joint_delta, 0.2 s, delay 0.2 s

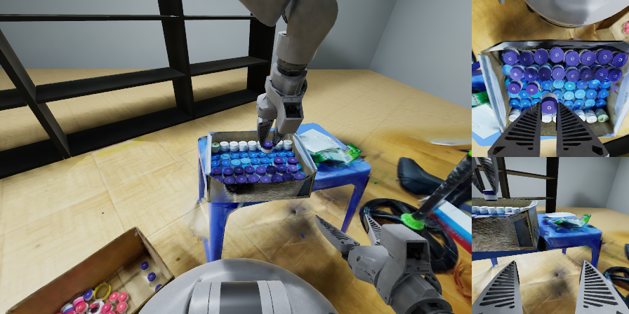R joints -128 4 9 -164 4 -18 5, 334 -275 535, 93 -4 -37, -2 -100 4, 118. L joints -83 0 123 -84 -21 -16 -63, 523 -93 657, 33 1 -94, -5 100 0, 28. Base. Camera 42 22 970, 79 -3 -61, -2 -100 2

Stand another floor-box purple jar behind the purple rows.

L515491514490511522526472
